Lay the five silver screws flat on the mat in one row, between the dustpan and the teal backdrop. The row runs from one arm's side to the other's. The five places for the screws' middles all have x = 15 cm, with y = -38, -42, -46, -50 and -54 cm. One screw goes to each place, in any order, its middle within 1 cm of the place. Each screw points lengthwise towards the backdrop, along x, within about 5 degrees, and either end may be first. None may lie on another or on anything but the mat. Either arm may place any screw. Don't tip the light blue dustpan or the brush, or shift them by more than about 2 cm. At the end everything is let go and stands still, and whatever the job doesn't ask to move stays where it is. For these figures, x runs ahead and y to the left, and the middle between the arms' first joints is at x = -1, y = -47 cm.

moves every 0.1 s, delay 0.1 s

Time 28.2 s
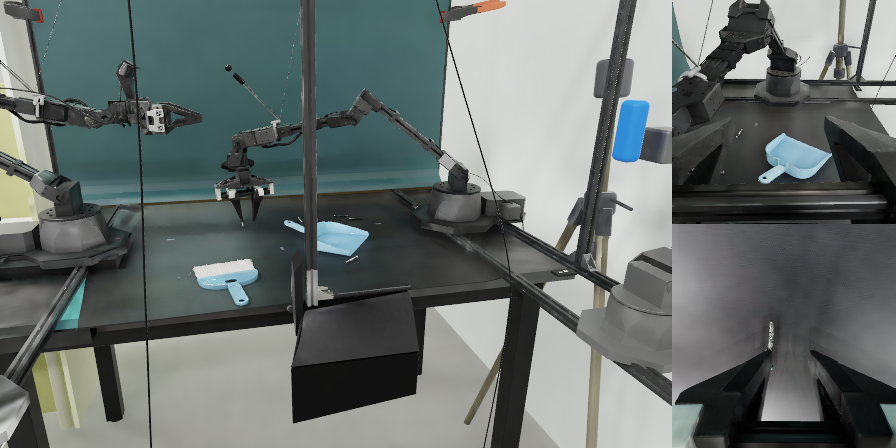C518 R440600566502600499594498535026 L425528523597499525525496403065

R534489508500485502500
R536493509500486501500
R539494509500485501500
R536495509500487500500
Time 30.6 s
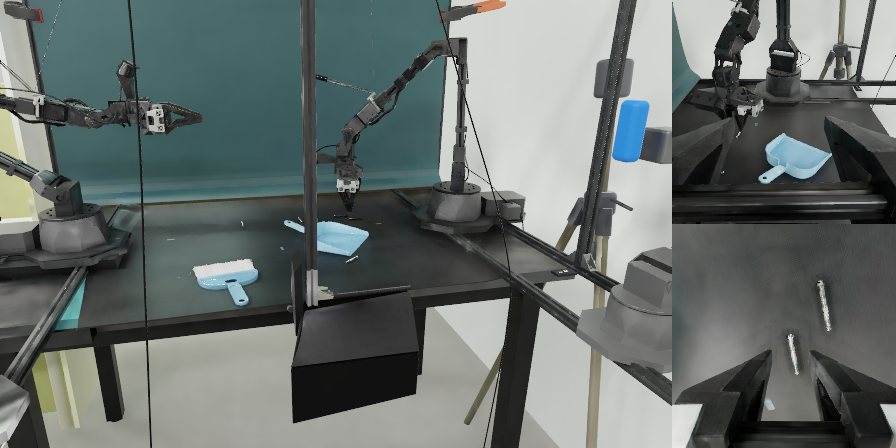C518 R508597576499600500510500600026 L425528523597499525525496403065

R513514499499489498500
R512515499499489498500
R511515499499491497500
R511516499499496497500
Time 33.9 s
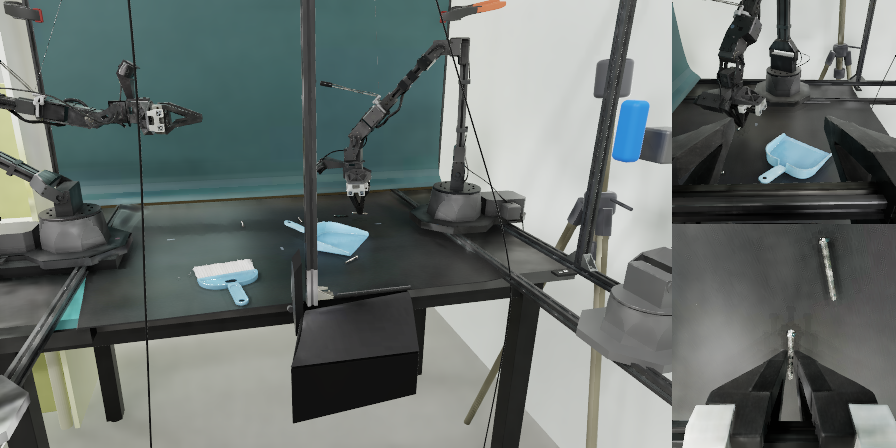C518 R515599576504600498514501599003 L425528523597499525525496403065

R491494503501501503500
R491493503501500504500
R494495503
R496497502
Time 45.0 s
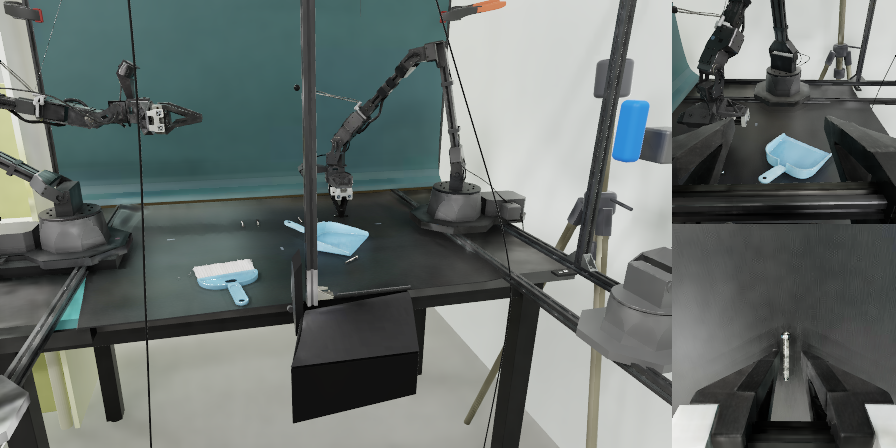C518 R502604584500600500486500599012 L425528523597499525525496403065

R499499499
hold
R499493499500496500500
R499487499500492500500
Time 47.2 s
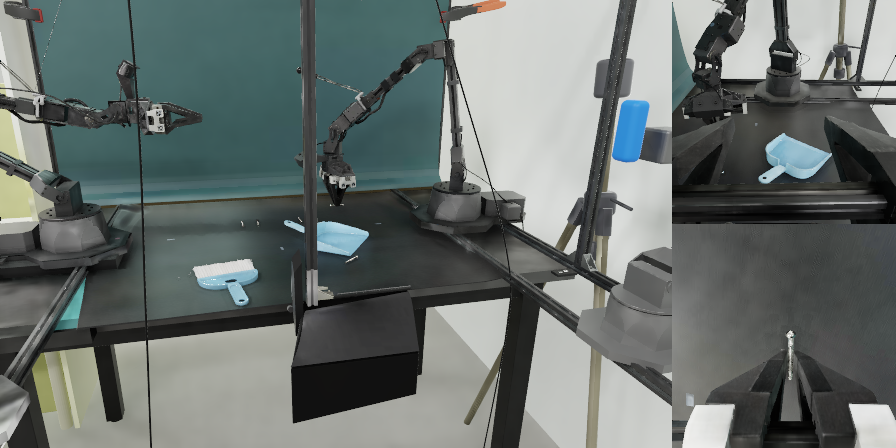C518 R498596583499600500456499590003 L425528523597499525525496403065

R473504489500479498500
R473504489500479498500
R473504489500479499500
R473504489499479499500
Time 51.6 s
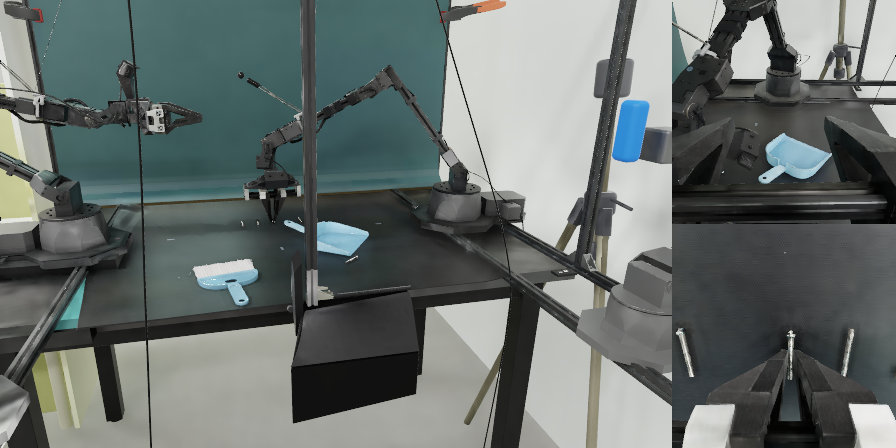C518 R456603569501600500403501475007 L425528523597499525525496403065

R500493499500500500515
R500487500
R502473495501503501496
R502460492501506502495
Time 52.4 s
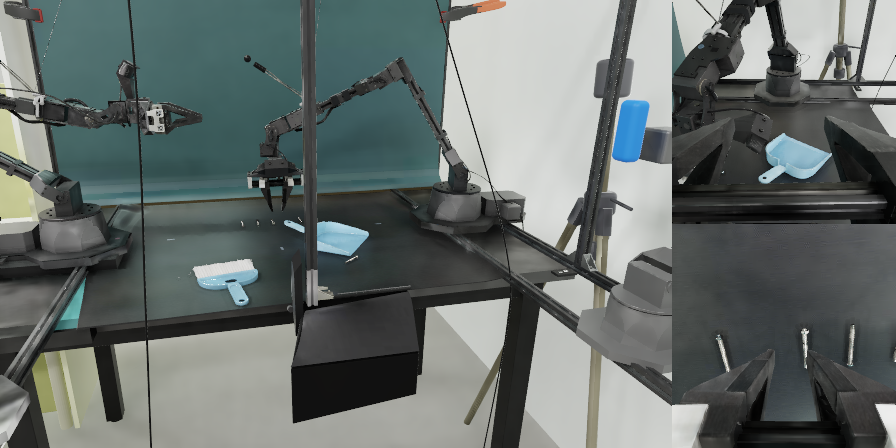C518 R461593563502600501401502487022 L425528523597499525525496403065

R523485465502510502500
R524489466503510502500
R524491466503510502500
R523493465502510502500
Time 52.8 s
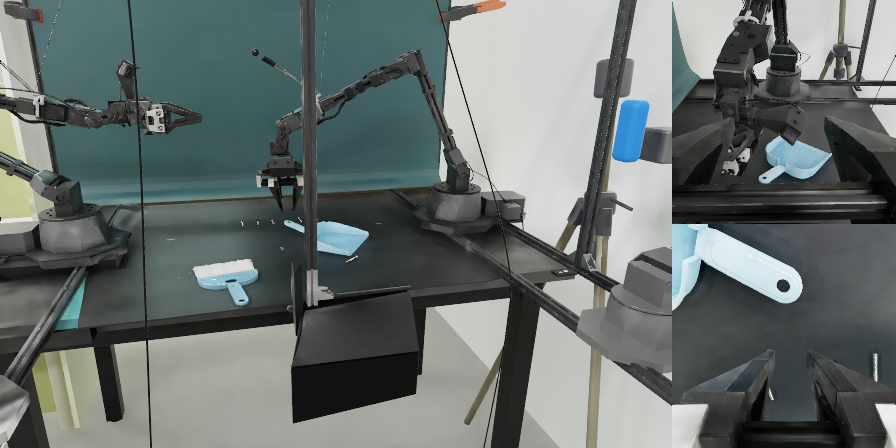C518 R469590551503600504400503500022 L425528523597499525525496403065

R524493466502511502500
R523494466502511502500
R524494466502510502500
R524494465502510502500
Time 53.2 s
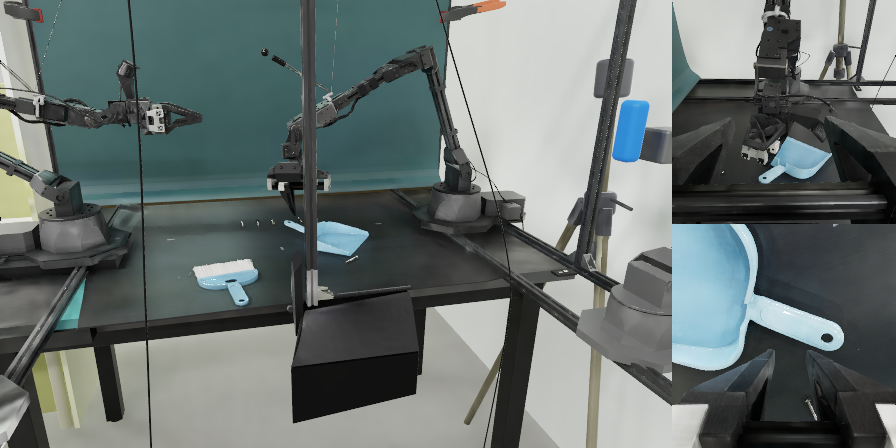C518 R478590539503600506401502515022 L425528523597499525525496403065

R524495465502510501500
R524495465502510501500
R524496466502510501500
R525495466502510501500
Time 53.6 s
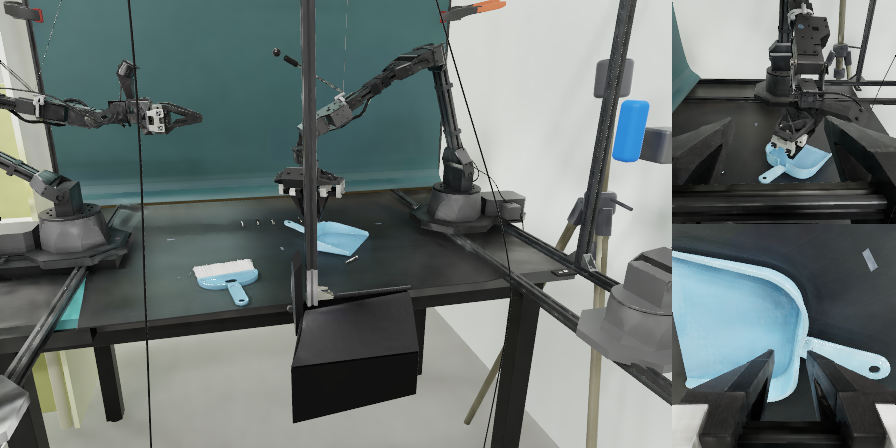C518 R486590527504600508404502528022 L425528523597499525525496403065

R525495465501510501500
R525495465501510501500
R525496466501511500500
R525496466502510500500
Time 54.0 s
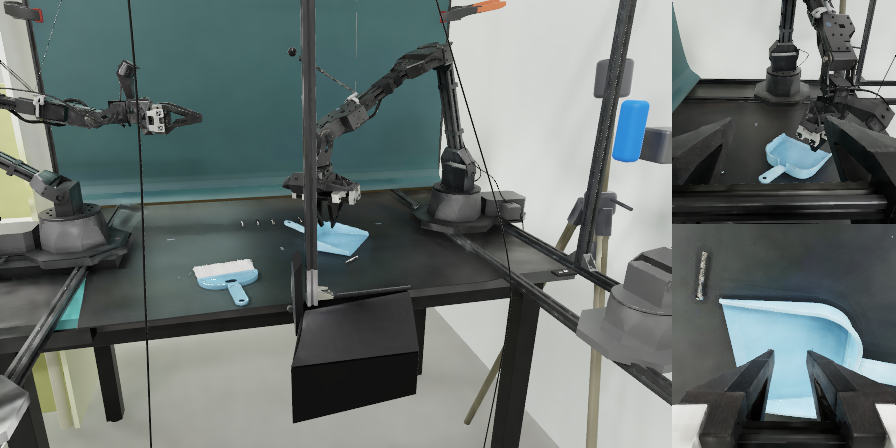C518 R495589515506599510409501541022 L425528523597499525525496403065

R523496468501509500500
R517496477501507500500
R512497481500507501500
R509498483501508501500
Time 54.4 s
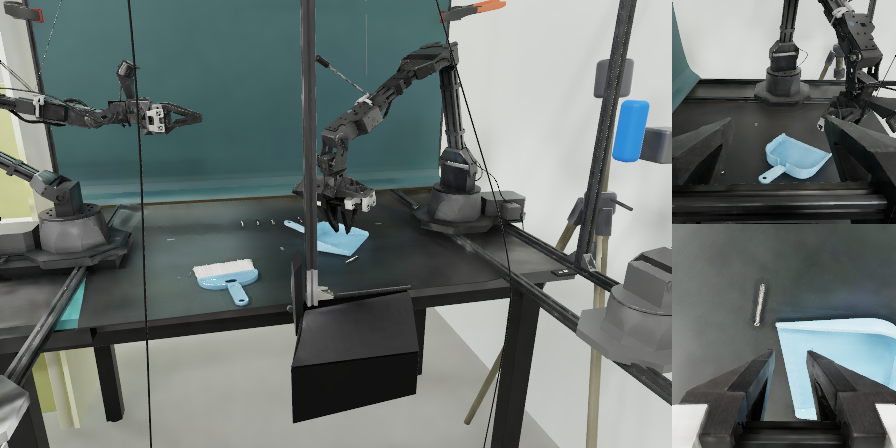C518 R503589506508599511414501550022 L425528523597499525525496403065

R508499483500508501500
R507499483500506500500
R505500486500505500500
R502500490500503501500
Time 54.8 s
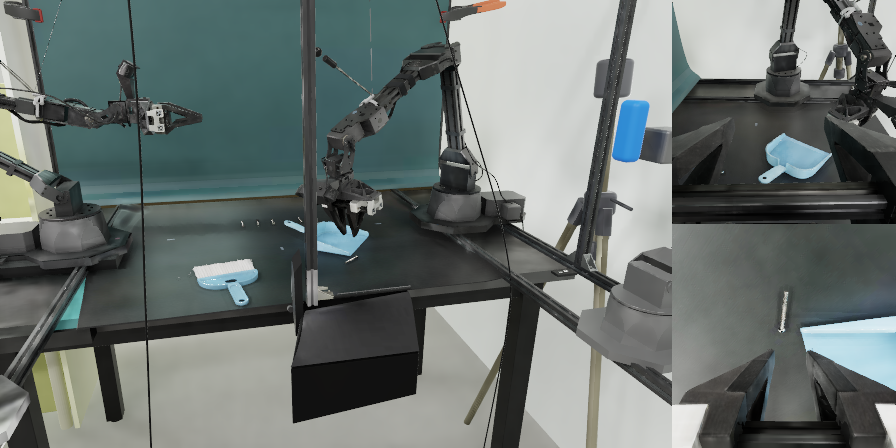C518 R507590502510599512418501558022 L425528523597499525525496403065

R499502492500503501500
R498504493500503501500
R497506494500504501500
R497506493500504501500
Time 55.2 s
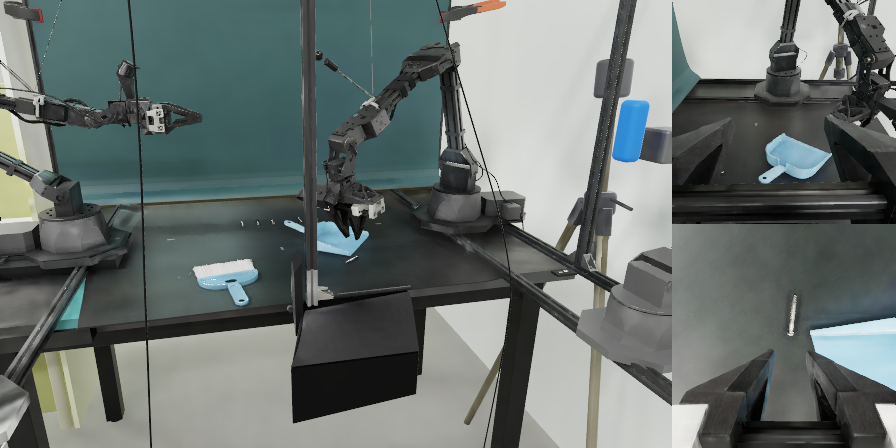C518 R508591501511599512420501561022 L425528523597499525525496403065

R498505494500503501500
R497502495
R497500495
R497499495
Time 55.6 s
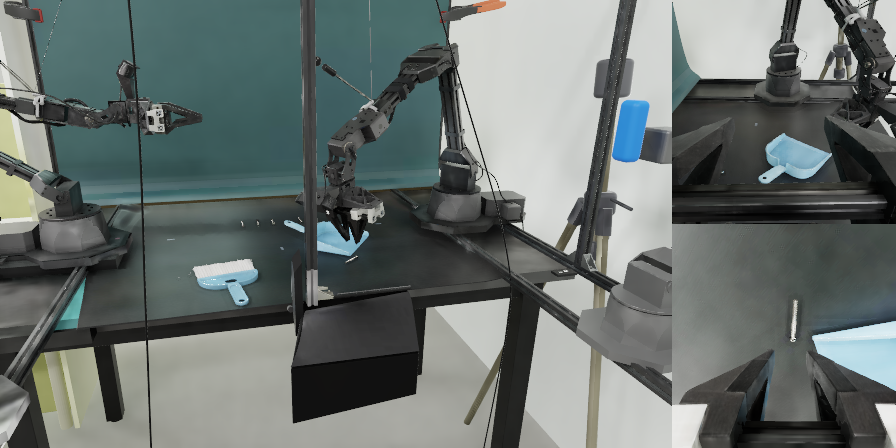C518 R508593500511599512422501563022 L425528523597499525525496403065

R497499495
R497499496
R498499498
hold
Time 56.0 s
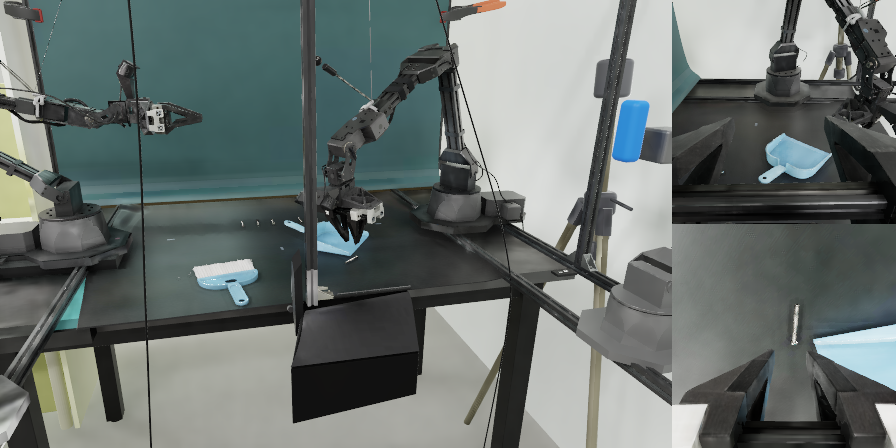C518 R507593499511599512422501563022 L425528523597499525525496403065

hold
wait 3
R499505501502501499500
R498509501503501497500
R500514502506502495500
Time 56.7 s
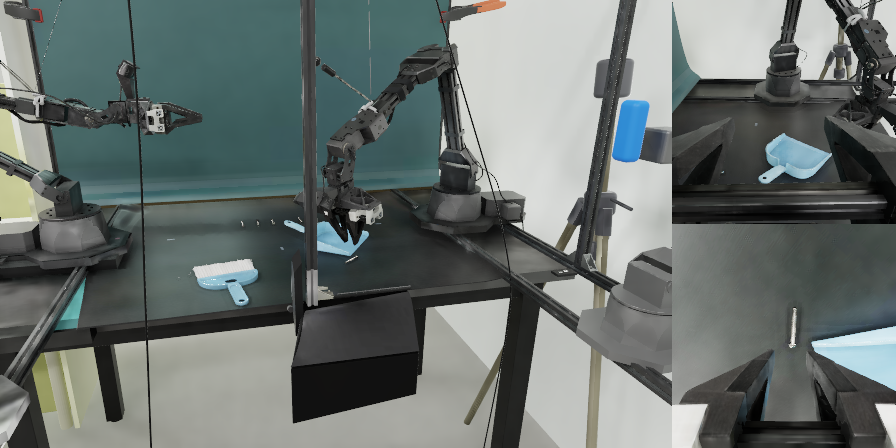C518 R507594499511599513423500564022 L425528523597499525525496403065

R500515502508503494500
R501510502506502495500
R499509501504502496500
R499509501504501497500
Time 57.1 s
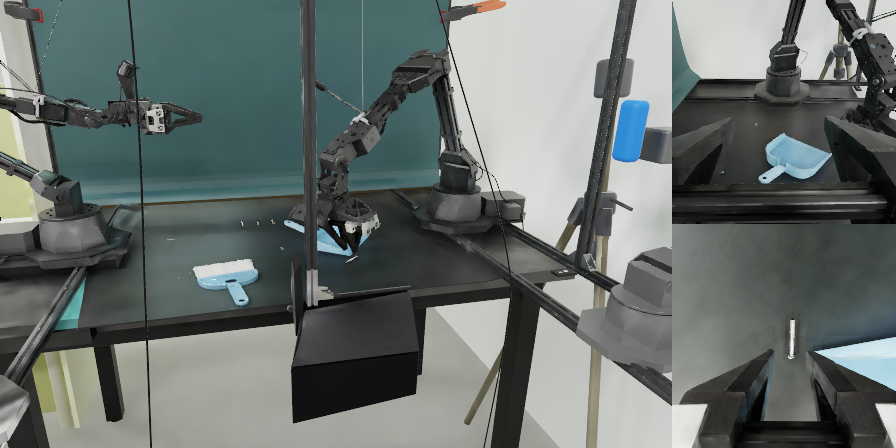C518 R506598499517597519425500566022 L425528523597499525525496403065

R499508502503501497500
R500506502
R500506502
R500505501
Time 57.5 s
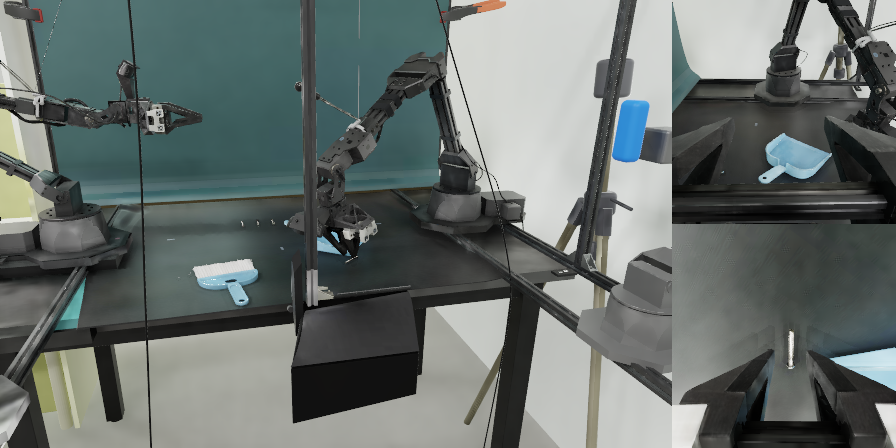C518 R506601500520595522425500566022 L425528523597499525525496403065

R500505501
R500505501
R499505501
R500505502
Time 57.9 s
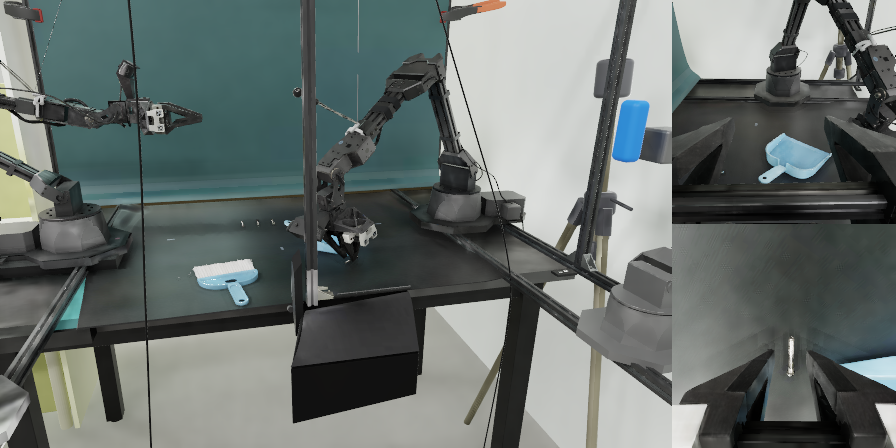C518 R506603500520595522425500566022 L425528523597499525525496403065

R501503502
hold
R501500502
R501500502
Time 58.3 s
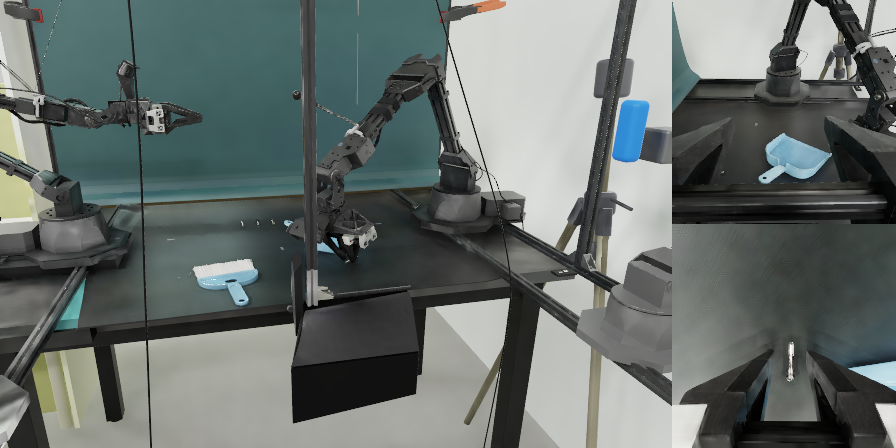C518 R506604499520595522425500566022 L425528523597499525525496403065

R501500502
R501501502
R501500502
R501500502
R502501501
hold
R501502501
R500503502
R501503501500500500491
R500503501500500500491
R501502502501500500487
R502502501501500500491
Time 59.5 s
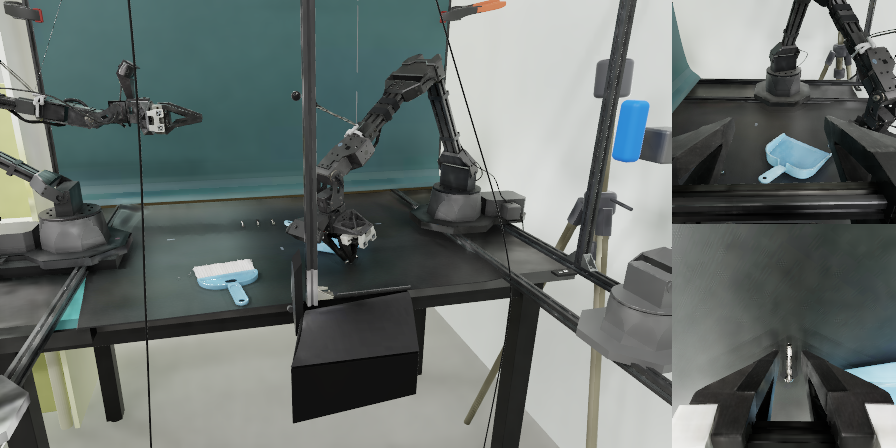C518 R505604500520596522425500567012 L425528523597499525525496403065

R502501500
R502501499
R502494500
R502487500
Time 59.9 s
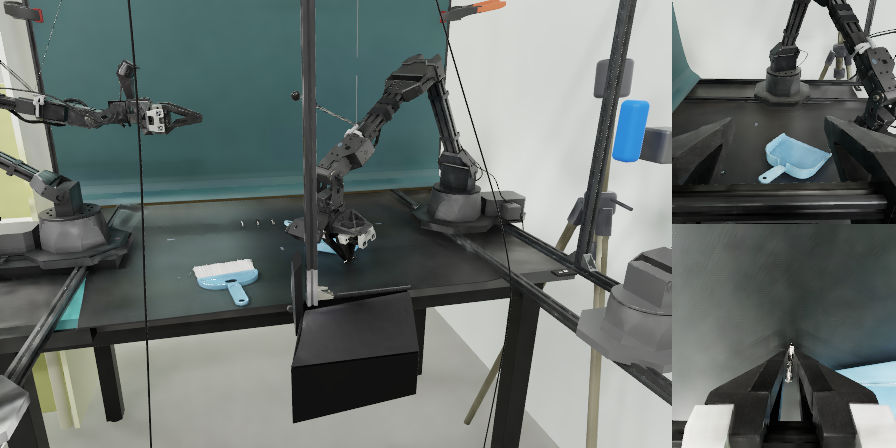C518 R505604500520596522426500567003 L425528523597499525525496403065

R501480499
R500475498
R497479497
R496485495
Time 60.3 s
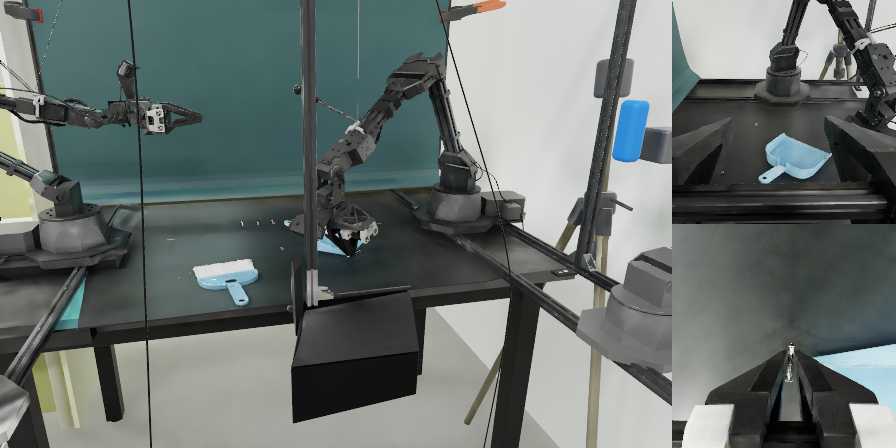C518 R507601501522595524426500567003 L425528523597499525525496403065

R495489495498500502500
R495490495498500502500
R495490494497500502500
R494490494497500503500
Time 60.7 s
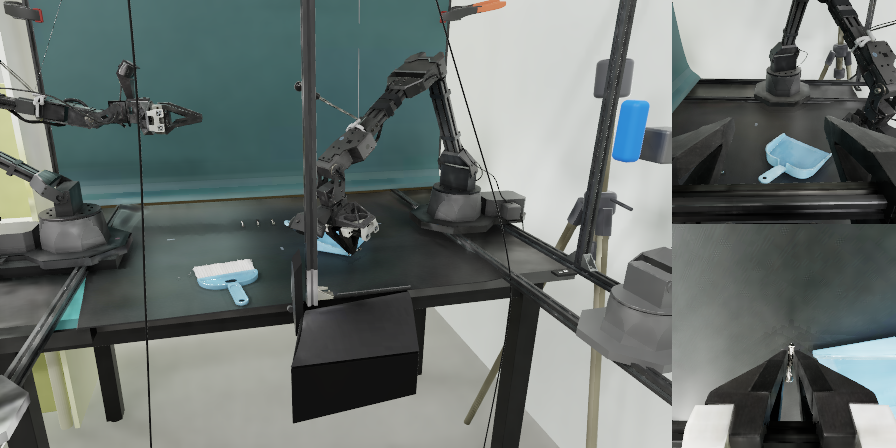C518 R507600501522594524426500567003 L425528523597499525525496403065

R496492496
R497495498
R498498499
hold
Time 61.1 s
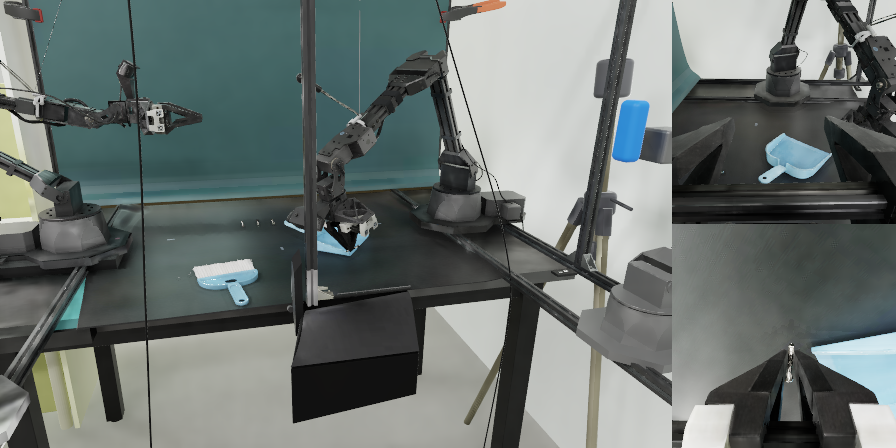C518 R506598500521595522426500567003 L425528523597499525525496403065

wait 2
R499486501500497500500
R498472503500494500500
R490473515500491500500
R484482527500489500500
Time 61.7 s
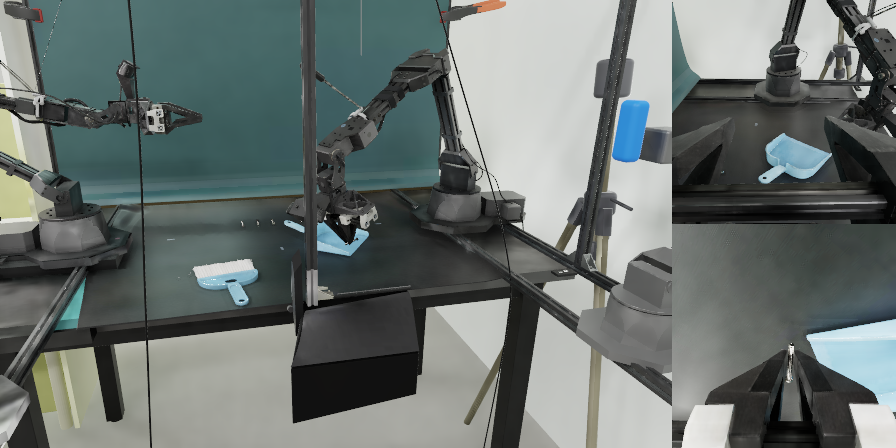C518 R506592500519596523422500563003 L425528523597499525525496403065

R481491533501491499500
R480496538501492499500
R481501540501492499500
R482503540501491499500
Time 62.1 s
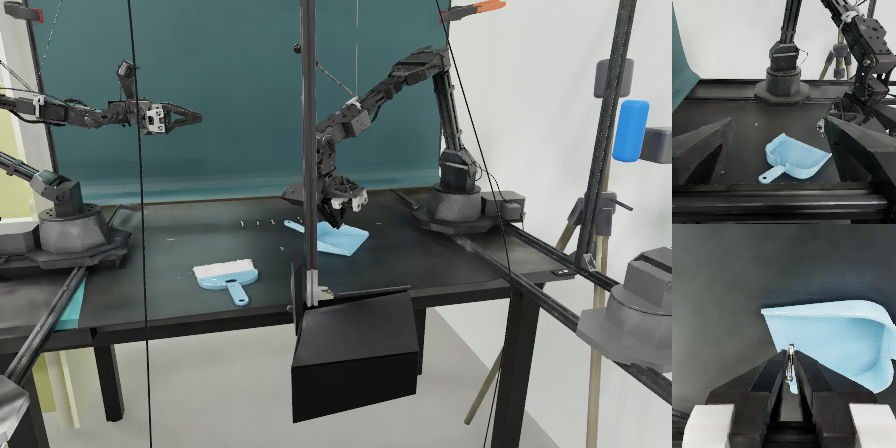C518 R499588510515596524415500552003 L425528523597499525525496403065

R482505541502491499500
R482505541502491498500
R482504541501491498500
R482504542501491498500
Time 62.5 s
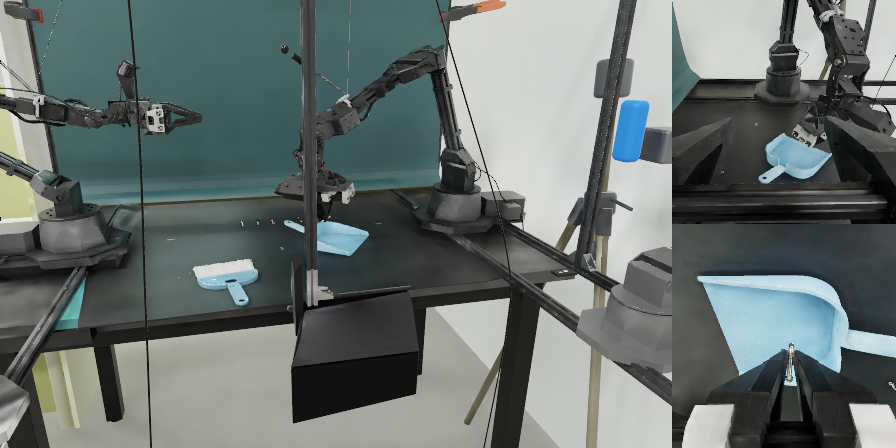C518 R491587522511596526409499541003 L425528523597499525525496403065

R482505541501491499500
R483505540501491499500
R483504540501490499500
R483505540501490498500
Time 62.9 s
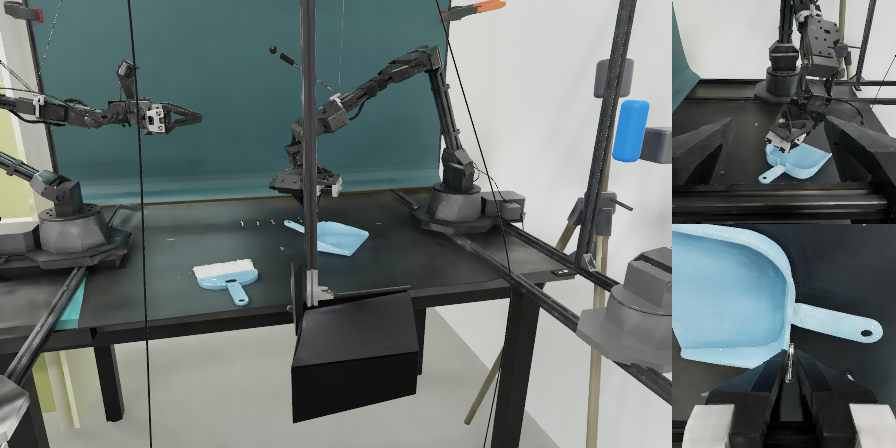C518 R483587535507596527404499529003 L425528523597499525525496403065

R483505540501491498500
R482506540501491498500
R479507539501491499500
R480509538501491498500
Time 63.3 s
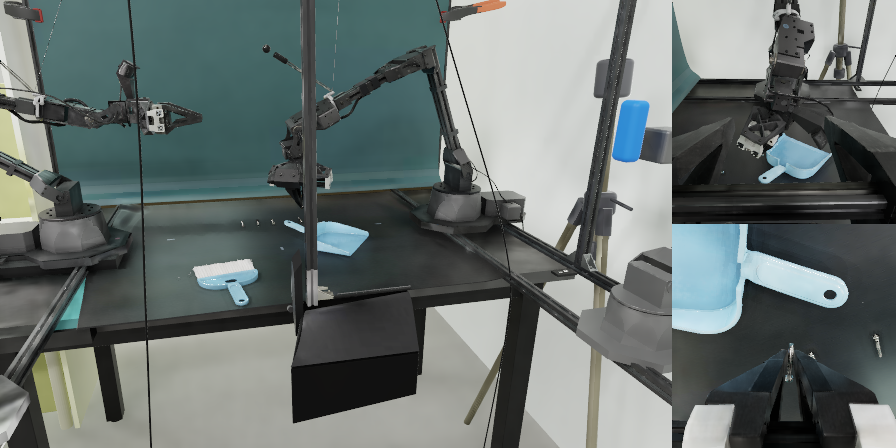C518 R477587548504596529401499517003 L425528523597499525525496403065

R480513538501490498500
R481516538500490498500
R482517534500491498500
R486521528500491499500
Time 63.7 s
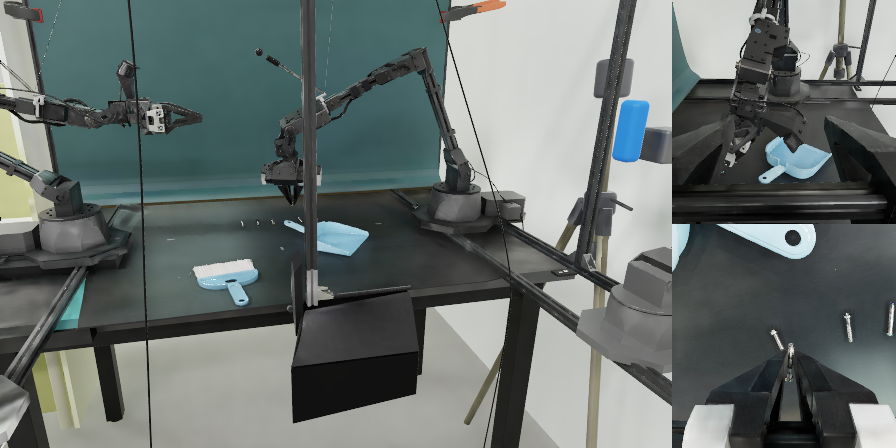C518 R470588560500596529400499503003 L425528523597499525525496403065

R490525521501491498500
R493525515501492498500
R496522512500494498500
R498519508500494498500
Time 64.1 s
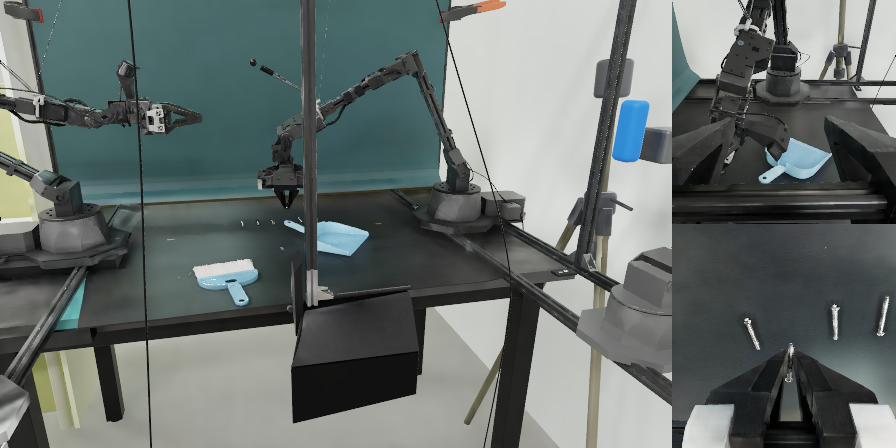C518 R466593567496596529400498493003 L425528523597499525525496403065

R501519507500494498500
R503520505500494497500
R506521505500494496500
R507521505501495496500
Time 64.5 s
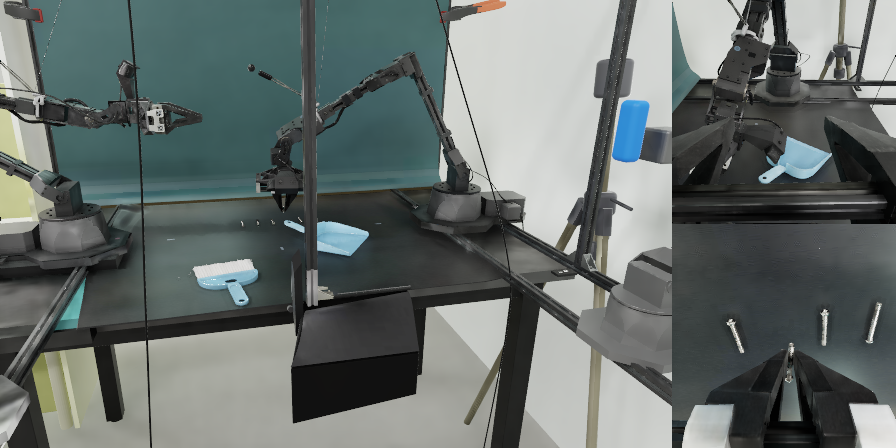C518 R463596568493596529401497485003 L425528523597499525525496403065

R508519505501497496500
R508518504500496496500
R508519503500494496500
R509518504500496496500
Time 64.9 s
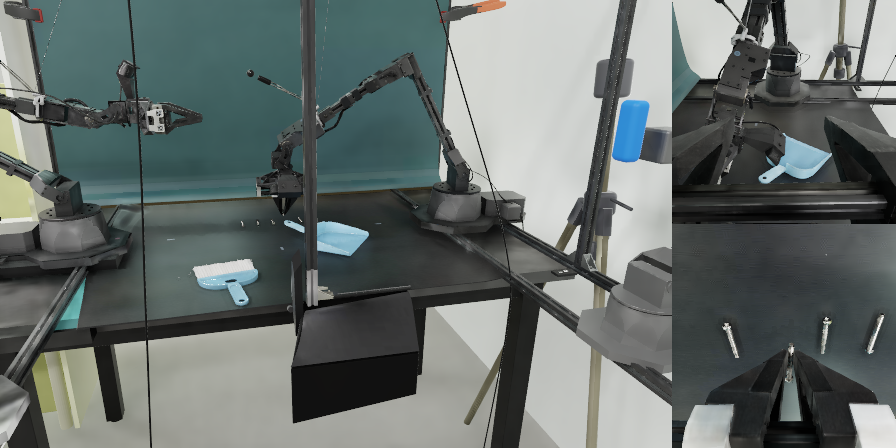C518 R463598568491595529402497479003 L425528523597499525525496403065

R509515504500499496500
R509514504500500496500
R509512504500500496500
R509512504500500496500
R509512504500500496500
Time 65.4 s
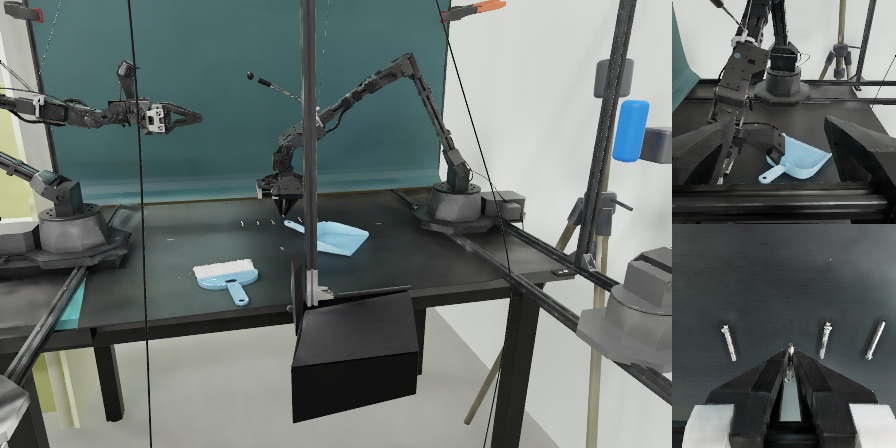C518 R463599569490595528403497477003 L425528523597499525525496403065

R507510502
R504506501
R502503500
R501502500
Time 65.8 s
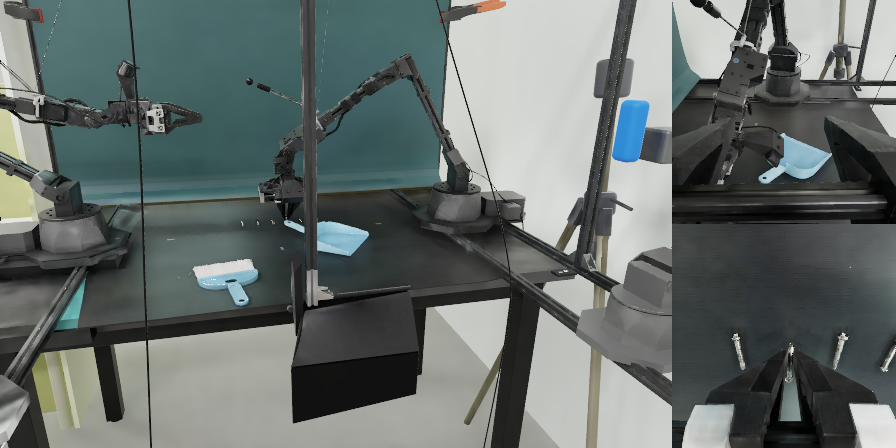C518 R465602569493596528403500477003 L425528523597499525525496403065

hold
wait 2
R500503500
R500505501
R500504500501500501524
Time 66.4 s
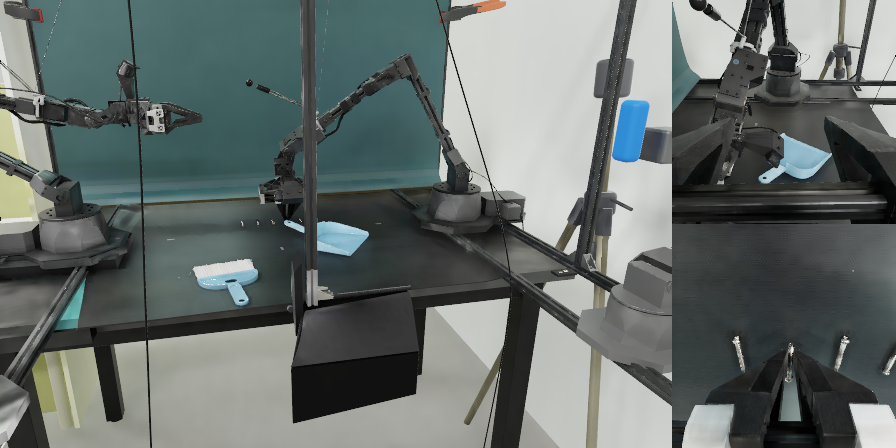C518 R465603569494596528403500477003 L425528523597499525525496403065

R500502501501500501524
R500493500500500500514
R499486499
R499477500
